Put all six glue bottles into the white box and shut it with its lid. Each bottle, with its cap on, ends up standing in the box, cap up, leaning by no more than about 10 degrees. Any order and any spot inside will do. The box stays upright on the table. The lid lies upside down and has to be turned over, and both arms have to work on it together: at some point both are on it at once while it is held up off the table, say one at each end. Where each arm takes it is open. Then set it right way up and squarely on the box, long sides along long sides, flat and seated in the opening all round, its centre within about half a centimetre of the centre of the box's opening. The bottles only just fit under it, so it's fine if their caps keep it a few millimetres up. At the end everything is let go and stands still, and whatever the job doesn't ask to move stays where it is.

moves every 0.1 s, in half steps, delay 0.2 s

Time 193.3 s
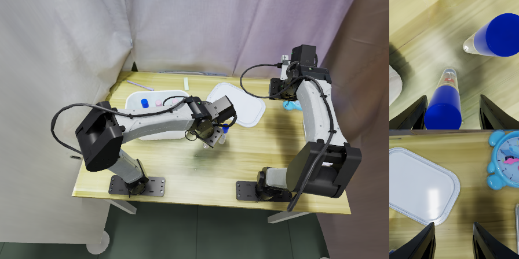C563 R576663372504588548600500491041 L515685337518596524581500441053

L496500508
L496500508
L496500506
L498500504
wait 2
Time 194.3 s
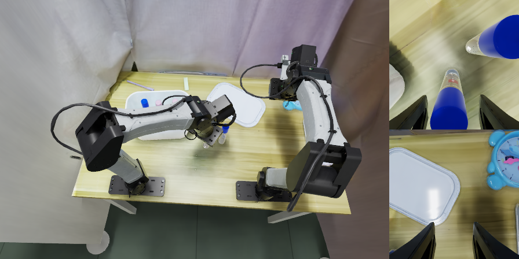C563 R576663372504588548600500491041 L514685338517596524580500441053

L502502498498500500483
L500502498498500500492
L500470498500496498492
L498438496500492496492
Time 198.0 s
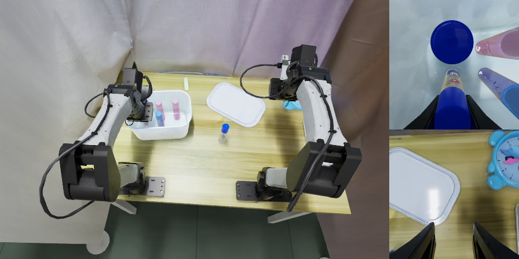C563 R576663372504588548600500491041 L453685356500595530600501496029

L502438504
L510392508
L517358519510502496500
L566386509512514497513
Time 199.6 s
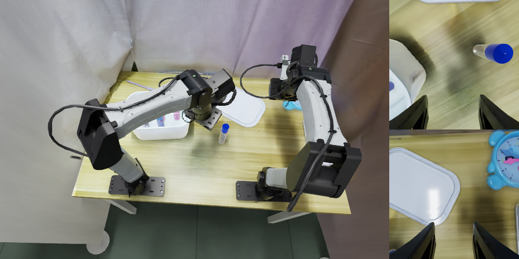C563 R576663372504588548600500491041 L517669342515597521581500442053

L550530496506504494500
L522514501506498496500
L504508494
L504500494
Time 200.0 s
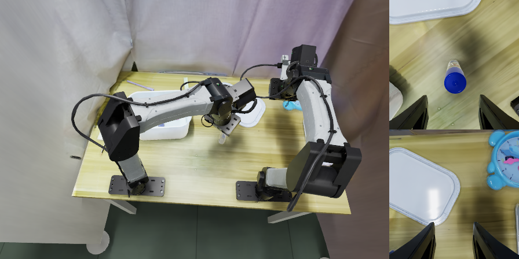C563 R576663372504588548600500491041 L528674342519596521577499437053

L502498496
L502498496
L502500496
L502500496
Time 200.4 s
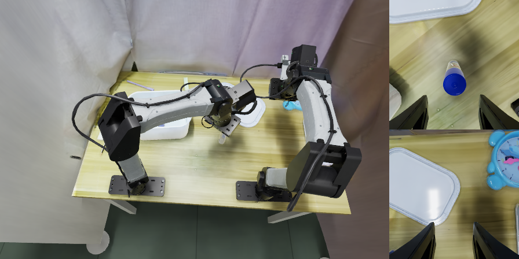C563 R576663372504588548600500491041 L528674342519596522578499437053

hold
hold
hold
hold
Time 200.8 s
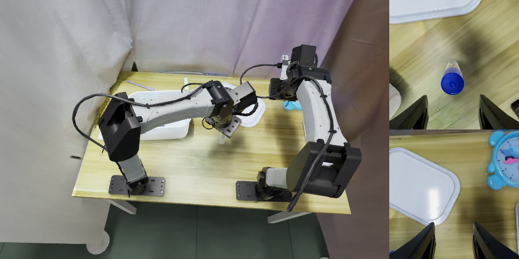C563 R576663372504588548600500491041 L528674341519596523578500437053

L504518504
L506538508
L508554510
L505560512
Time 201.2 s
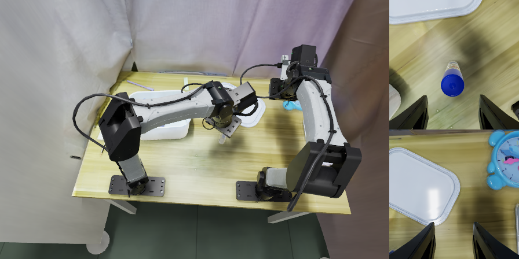C563 R576663372504588548600500491041 L529676342519595524578500437053

L503542512
L500528508
L500510506
L500504506
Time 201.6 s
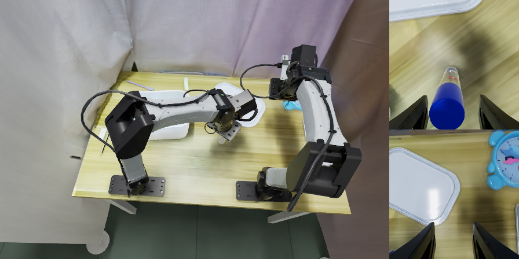C563 R576663372504588548600500491041 L530685342518596523578500437053

L500502506
L500502506
L500502506
L498502504
L498502504
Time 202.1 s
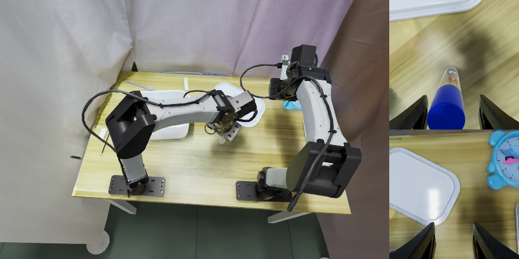C563 R576663372504588548600500491041 L531685342518596523578500437053

L498500504
L498498504
hold
hold
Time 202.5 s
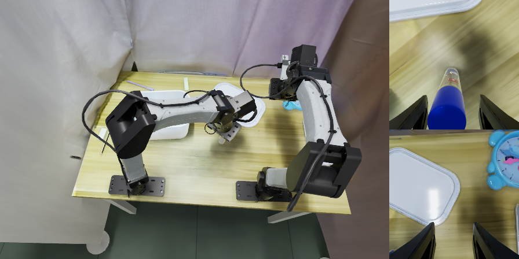C563 R576663372504588548600500491041 L530685343518596523577501437053

hold
hold
L502500500498500498464
L500502500498500498464
L500502500500500500483
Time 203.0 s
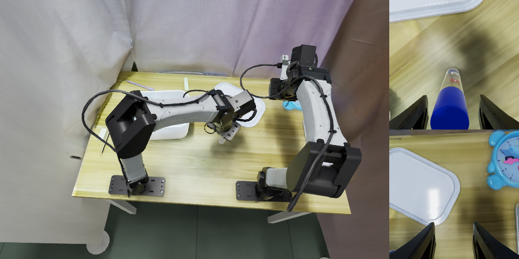C563 R576663372504588548600500491041 L530685343518596523577500437034

L498502498500500500492
L498472498500494498492
L496442498502488496492
L488392501504480492490
L490344510509472484490
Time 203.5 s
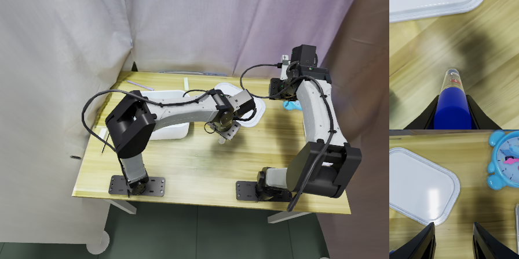C563 R576663372504588548600500491041 L528685342515597521578501437025

L483312517515466477490
L471304523517462475490
L439326531517456479490
L414348538517454483490
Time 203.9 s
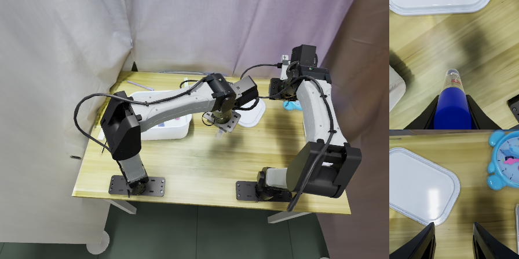C563 R576663372504588548600500491041 L524663342515596523585499447025

L384390543515446487490
L368418546515442489490
L352446545512438493490
L348466543510438496490
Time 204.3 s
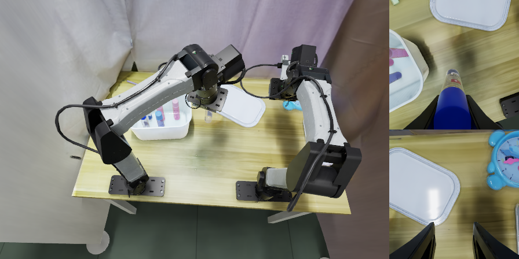C563 R576663372504588548600500491041 L508646349513595530596496471025

L368520534504450502490
L397566527500464506490
L443608517496480508490
L476630509492492510490
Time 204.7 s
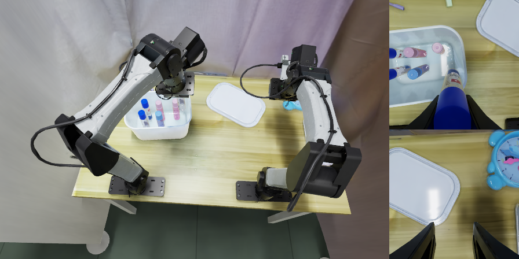C563 R576663372504588548600500491041 L486648356504594534600495501025

L492628500492500508490
L492616498494500506490
L492594498
L494580496
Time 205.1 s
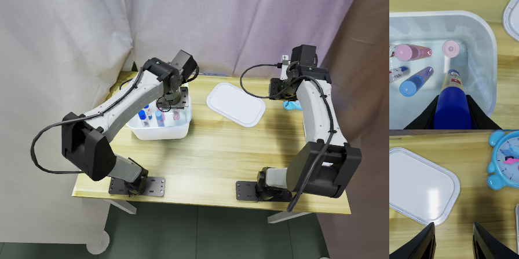C563 R576663372504588548600500491041 L484671358500595530600499504025

L496562496
L496552496
L496530498
L498512498
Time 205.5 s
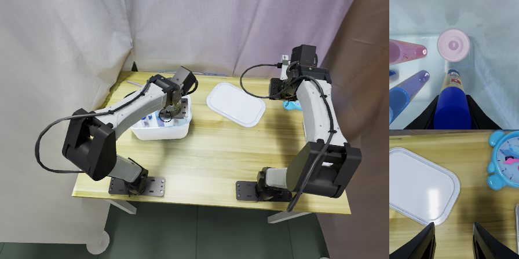C563 R576663372504588548600500491041 L483684358500595530600499504025

L498504500
L498504500
L498504500
L498504500
L498504500
L498504498
R492532506503512514529 L498504500500500502516
R484562509507526530529 L500504500500500502516
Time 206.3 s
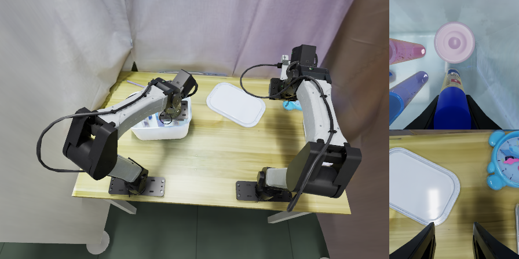C563 R576663372504588548600500491041 L483685358500595530600499504025

R474608503504542550514 L500474498500500502511
R468632497505554566500 L500440500
R470644493501544556500 L511390515502502498500
R473650485494528540500 L527350533508504494500
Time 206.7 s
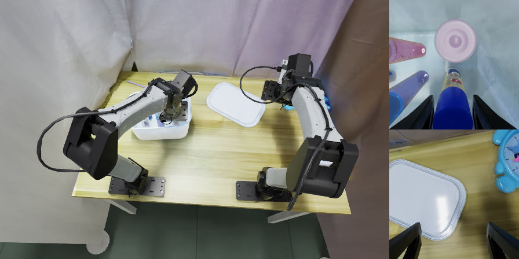C563 R574675377499583556596517477070 L482684356497597526600502504040

R479632483489514524500 L563374571513524483530
R485614477485506515500 L590414598513542473530
R487568479490504510500 L607452611507558468513
R489538481492502508500 L615460611506568466500
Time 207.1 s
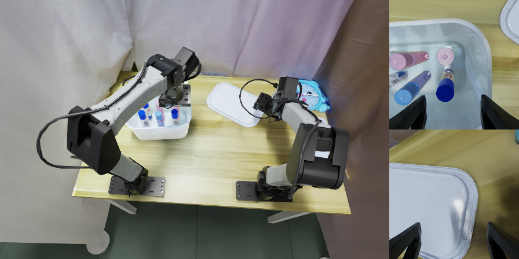C563 R573695377495582557589530466070 L489665366506595531600495497070

R491520486496500506500 L623458612506574464500
R490518490496500506500 L627454610508576462500
R491518488496500506500 L629458610510578460500
R491518486494500504500 L627466604510578460500
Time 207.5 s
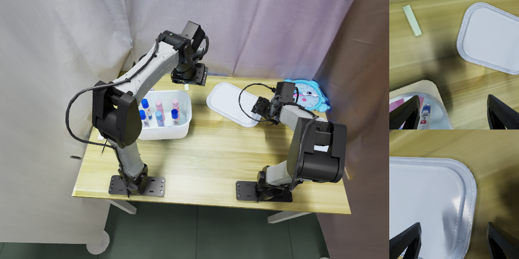C563 R572698376494582556588531465070 L507662387530592527592480467070

R493516488494500504500 L603524575507560468500
R496510494 L578576550507542476500
R496508496 L545616514501524486500
R498504496 L522646493494514494500
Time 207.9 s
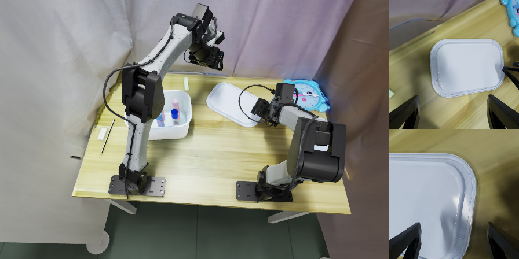C563 R572699375493583555588532464070 L523666404551584520574469440070

L509654482492508498500
L505646482492506500500
L505612484492504500500
L505584486494504500500
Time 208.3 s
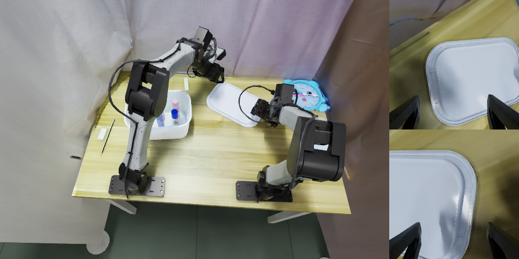C563 R571700375493583555587532463070 L525690405554582518570468437070

L506544490496504498500
L508518492
L508504494
L508502494
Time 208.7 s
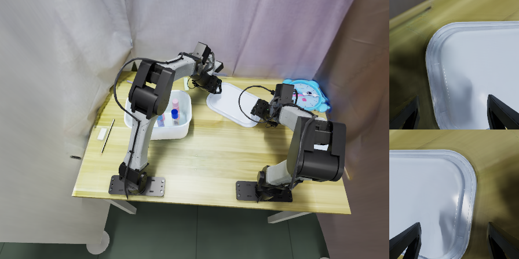C563 R571700375493584554587532463070 L525700403553583517571468437070

L508502494
L508502494
L508502496
L506502496
L504502498
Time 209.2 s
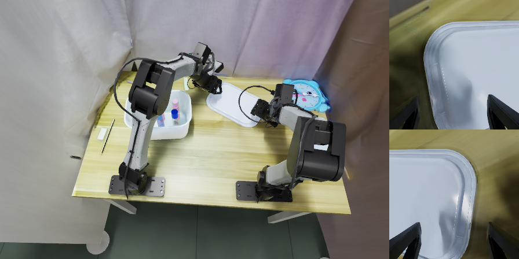C563 R571700375492584554587532463070 L525700403554583516570467437070

L504500498
L504498500
hold
R492506504 L500512504
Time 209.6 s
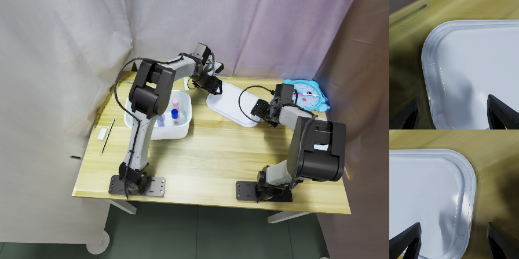C563 R571700375492584554587532463070 L525701403554583515569466436070

R482512505 L496526506
R484528505 L496538504
R492542502 L494548498
R500536496 L492538496
R500520494 L492522494
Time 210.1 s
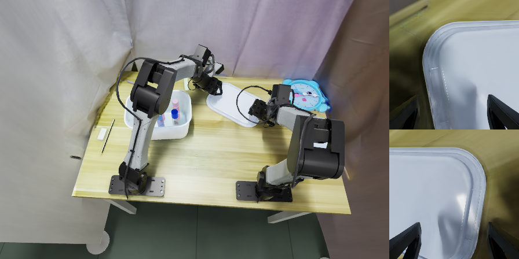C563 R569703376491583555588533465070 L526705404555582516569466436070

R502506500 L490518492
R502502502 L490518492
R502502502 L490518492494500504500
R502502504 L490518492494500504500
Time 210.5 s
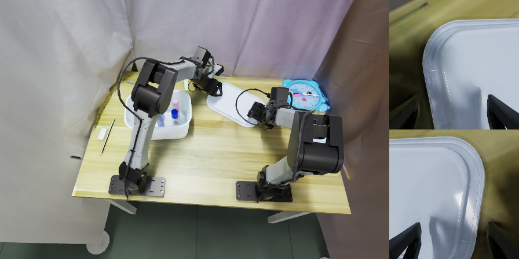C563 R569705375491584554587533464070 L526705404556581516568466435069

R502504502 L490518494
R502504500 L490516494
L490516494494498502500
L492516494
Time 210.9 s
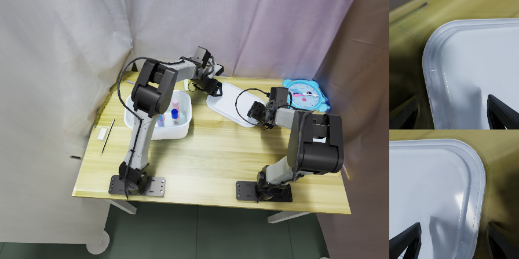C563 R569705375492584554587532464070 L526705404556581516568466434069

L492516494
L492516494496498504500
L492516496
R490496510502498502500 L505504484496500502500
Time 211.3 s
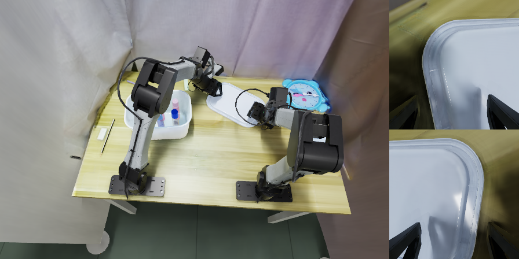C563 R569705375492584554587532463070 L526705404556581516567466434069

R481492517502496504500 L517492475494500500500
R467484523506490508500 L536488460492506494500
R455476528507486514500 L550486446489512487500
R449478528509484518500 L563488435485516483500
R447478530511482521500 L573490427483520481500
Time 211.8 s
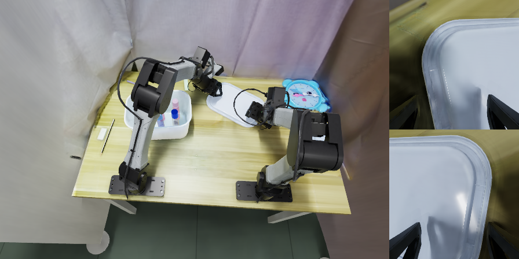C563 R566706376490584554588533466070 L527705404557581515567465434069

R453480526511484519500 L567490431485518483500
R453480522509482518500 L567490431485518483500
R449480518507482520500 L567492431485520483500
R449480518507480520500 L567492431485520483500
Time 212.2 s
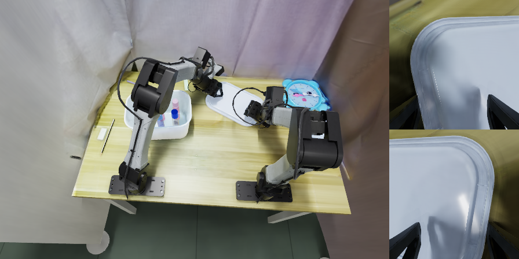C563 R566705377491583555588533466070 L527705403558580515567464435070

R449480518507480520500 L567492431485520483500
R449480518507480520500 L567490431485520483500
R449480518507480520500 L567490431485520483500
R449480518507480520500 L567490431485520483500
R451426530515480519500 L573424439493518480500
R452374540523478519500 L576358449501518474500
R448346540525478519500 L572332449501518474500
R446328548533478518500 L574306463509516470500
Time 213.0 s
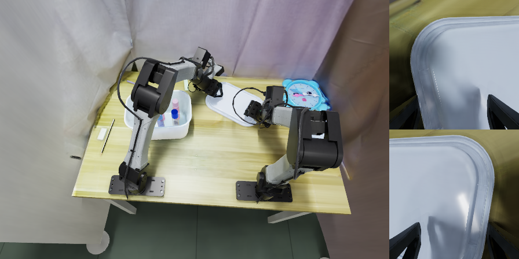C563 R566704375490585551588532464070 L526705400556582511567462436070

R436324537531476519500 L570276467518516465500
R425326519525474519500 L562256465520516463500
R417320510521474521500 L552244460520516461500
R414314506521474521500 L546238460520516461500
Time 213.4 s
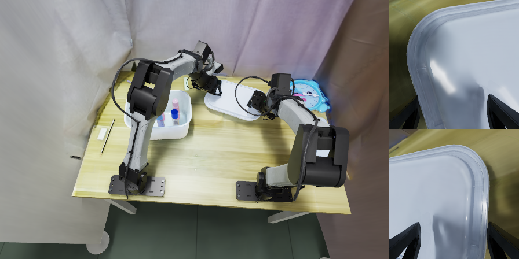C563 R565685377490583555589532466070 L523693397552585508571463440070

R400324497521474523500 L528246451520514459500
R388336487519474523500 L513258445522514459500
R365372478515466525500 L477306423518506463500
R351400473515460525500 L452350406516498465500
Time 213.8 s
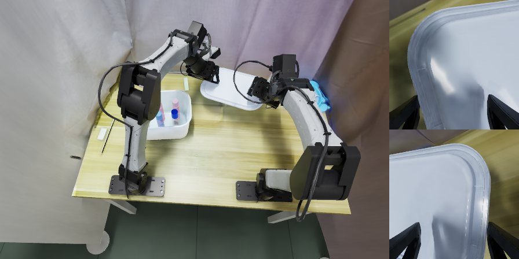C563 R557664375488582555590532471070 L515671395551585511574463444070

R341434467509456524500 L435386389514494467500
R338450463505456524500 L433406391514492467500
R338458463503456524500 L434414399518490467500
R336466463499456522500 L436418405520490467500
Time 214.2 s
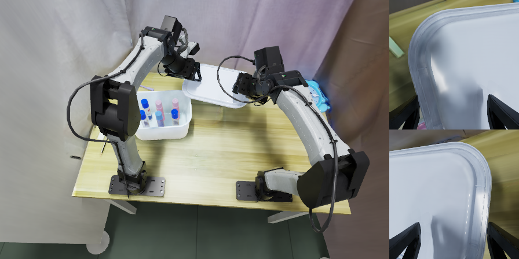C563 R539658370479581554594533487070 L494662384549585520582464455070

R334468462499456522500 L436422409521490469500
R334464460499458522500 L436424413523492471500
R344456461501460524500 L444430417523494471500
R352450463501464524500 L453434430525496473500
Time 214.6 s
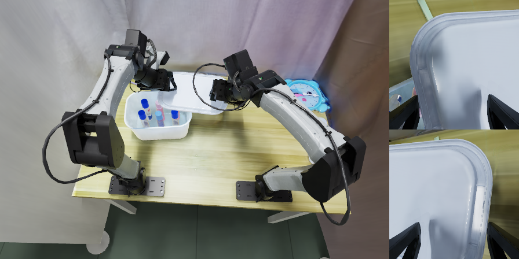C563 R518660364470583546595532504070 L471661370544584531589464472070

R375464468501470522500 L478448447527504475500
R397482471499474520500 L498460464529510477500
R427502475497480520500 L527478477527518477500
R447516478497484518500 L545488488525520477500
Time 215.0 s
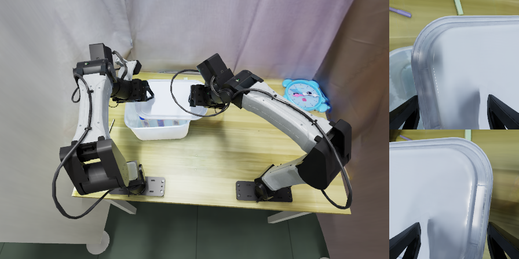C563 R503661361464583543593533515070 L456661362540583539592464484070

R457512476493486518500 L556474495525522477500
R457496472493484518500 L556454499525520477500
R455480476495484520500 L554440502527518477500
R455478476495482520500 L554440504527518477500
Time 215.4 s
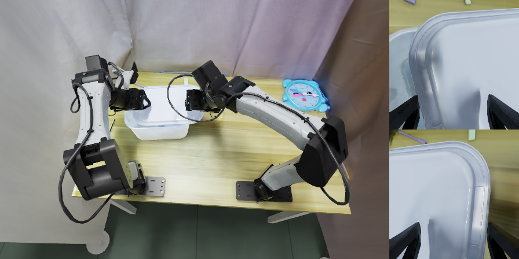C563 R502666361464583543593532515070 L455667359540584537592463484070

R455478476495482520500 L554440504527518477500
R455478476495482520500 L554440504527518477500
R455478476495482520500 L554440504527518477500
R455476476495482520500 L554440504527518477500
R455476476495482520500 L554440504527518477500
R455492476495482520500 L554456506525516477500
R453506476495482520500 L554472508521516475500
R455510474493482518500 L554476504521516475500
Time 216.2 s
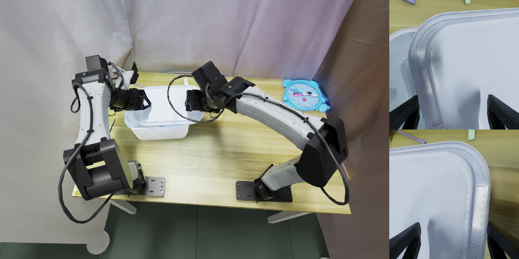C563 R502666361464583544593533515070 L454667359540584537592464483070

R455502474493482518500 L554468504521516475500
R471500485496484510500 L534474504519506485500
R486502495496486502500 L516482501514496495500
R508498502498484500500 L492488492512488501500
